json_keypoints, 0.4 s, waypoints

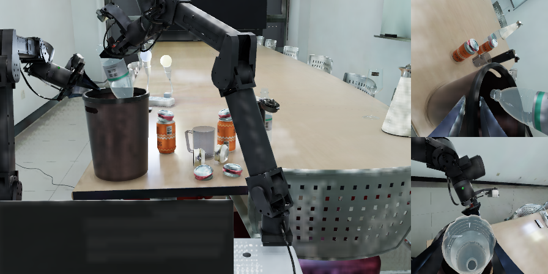R 356 115 374, 40 79 -46, 91 -30 29, 54. L 438 190 244, 37 -80 -46, -41 -59 70, 19. Camera -854 -151 488, 96 0 -29, 0 -100 -1
{"right": {"points": [308.1, 19.7, 428.8, 322.5, 126.0, 363.4, 390.1, 104.0, 384.6]}, "left": {"points": [393.5, 286.0, 299.7, 430.2, 178.1, 257.4, 445.9, 200.9, 230.6]}}

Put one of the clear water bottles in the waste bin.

{"right": {"points": [357.4, 38.9, 345.5, 363.4, 140.3, 274.2, 422.7, 117.0, 274.4]}, "left": {"points": [392.7, 285.6, 300.1, 431.0, 179.3, 256.2, 444.6, 199.8, 231.9]}}
